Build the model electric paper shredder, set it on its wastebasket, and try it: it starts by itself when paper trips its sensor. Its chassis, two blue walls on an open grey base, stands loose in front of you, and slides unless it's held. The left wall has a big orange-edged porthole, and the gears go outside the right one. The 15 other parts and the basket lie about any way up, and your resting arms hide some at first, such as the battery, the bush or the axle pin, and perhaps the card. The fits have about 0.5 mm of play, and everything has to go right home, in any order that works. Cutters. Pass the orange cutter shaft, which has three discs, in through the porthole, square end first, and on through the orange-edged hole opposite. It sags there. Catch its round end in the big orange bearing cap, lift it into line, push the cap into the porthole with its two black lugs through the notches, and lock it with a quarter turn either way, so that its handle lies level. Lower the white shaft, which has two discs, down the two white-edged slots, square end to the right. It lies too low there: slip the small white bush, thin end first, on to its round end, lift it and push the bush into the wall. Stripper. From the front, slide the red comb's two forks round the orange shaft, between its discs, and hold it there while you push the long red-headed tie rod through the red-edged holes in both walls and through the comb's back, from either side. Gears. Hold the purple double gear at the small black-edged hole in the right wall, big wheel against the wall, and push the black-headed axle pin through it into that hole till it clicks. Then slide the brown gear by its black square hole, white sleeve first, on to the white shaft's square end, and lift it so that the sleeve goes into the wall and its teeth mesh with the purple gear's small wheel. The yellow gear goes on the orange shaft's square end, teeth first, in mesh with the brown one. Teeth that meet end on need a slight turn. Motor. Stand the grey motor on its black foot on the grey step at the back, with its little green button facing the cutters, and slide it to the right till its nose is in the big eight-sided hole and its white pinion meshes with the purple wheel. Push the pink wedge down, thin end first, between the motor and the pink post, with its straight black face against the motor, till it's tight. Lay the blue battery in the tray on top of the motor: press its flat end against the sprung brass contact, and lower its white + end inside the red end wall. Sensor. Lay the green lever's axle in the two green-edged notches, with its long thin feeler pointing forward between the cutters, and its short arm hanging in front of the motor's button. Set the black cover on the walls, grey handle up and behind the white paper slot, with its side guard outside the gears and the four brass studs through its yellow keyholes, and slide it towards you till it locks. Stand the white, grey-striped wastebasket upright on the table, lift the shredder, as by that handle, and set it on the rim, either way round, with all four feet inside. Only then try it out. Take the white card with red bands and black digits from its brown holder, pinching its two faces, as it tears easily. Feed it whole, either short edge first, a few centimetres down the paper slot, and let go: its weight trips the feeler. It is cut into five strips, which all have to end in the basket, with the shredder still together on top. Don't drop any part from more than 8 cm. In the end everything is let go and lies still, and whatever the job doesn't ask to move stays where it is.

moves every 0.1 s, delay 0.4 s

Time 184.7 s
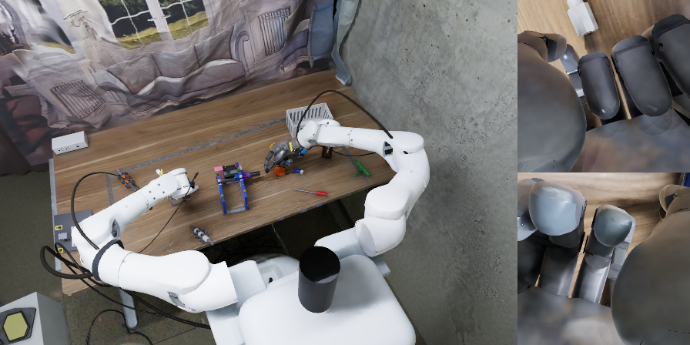C557 R508792445456563436502430429029e606699398 L425793429544564564443574465000e403690330

L466495504500489511500
L474500501499491508500
L475501503499493509500
L467501504500490510500e526495529
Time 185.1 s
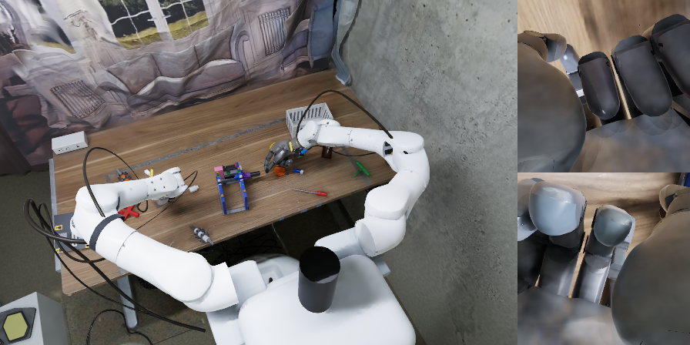C557 R508792445456563436502430429029e606699398 L405788427523569568436564457000e407675339

L471500504499492510500
L472499506499494510500
L469503504500491509500
L467506501499491509500
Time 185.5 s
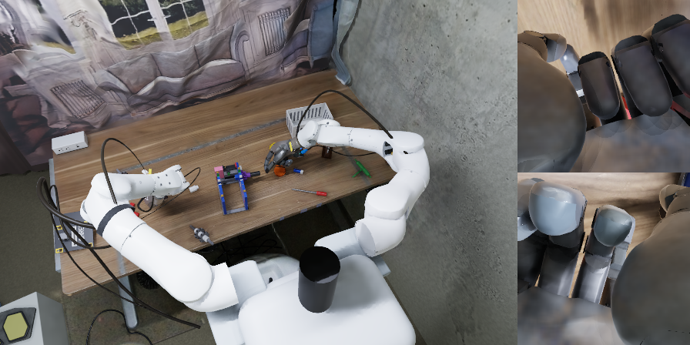C557 R508792445456563436502430429029e606699398 L393792425504573568438556445000e413674347

L481503502500496505500
L485501503500497504500
L483501501500496504500
L482501501500496504500
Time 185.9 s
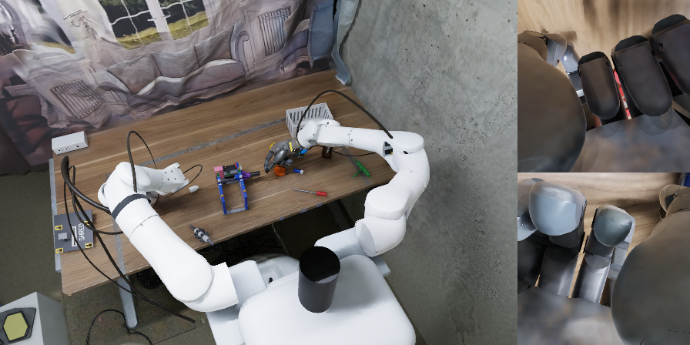C557 R508792445456563436502430429029e606699398 L381793426488574567439547437000e421676354

L485502501500497503500
L487501501500497502500
L490500501500498502500
L491499501500498502500
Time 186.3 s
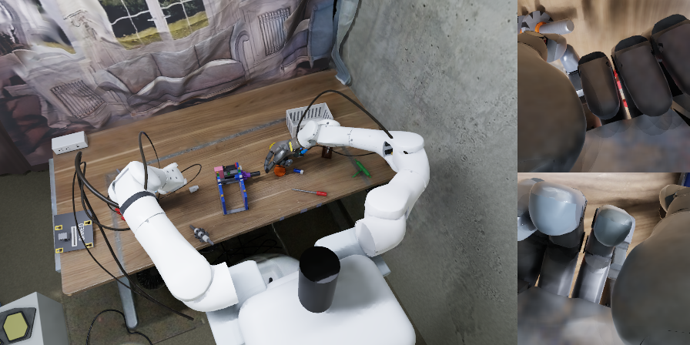C557 R508792445456563436502430429029e606699398 L375794426481573565439544434000e424680357

L491500501
L491500502500498502500
L491500501
L496499502
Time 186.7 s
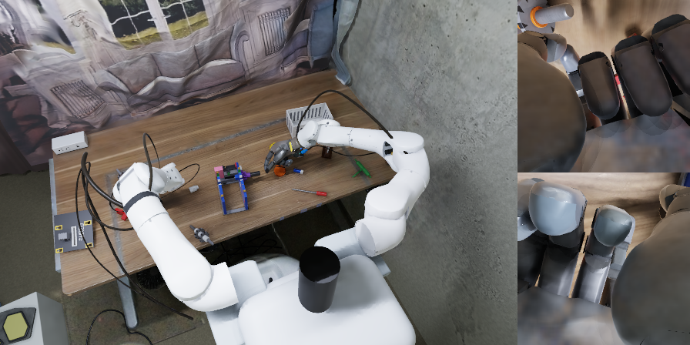C557 R508792445456563436502430429029e606699398 L371795425477573564440542431000e426683358

L497498502
L499498502
L499498502
L499498502
